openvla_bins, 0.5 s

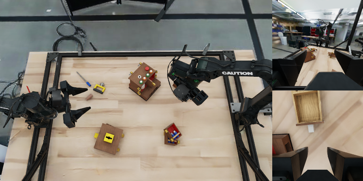R 208 2 1015, -15 33 93, 68 72 -15, 37. L -196 34 876, 97 -25 6, 24 84 -49, 79. Camera 1022, -1 -42 -91

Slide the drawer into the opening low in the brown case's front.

125 123 147 145 153 95 117 128 128 128 128 128 128 255
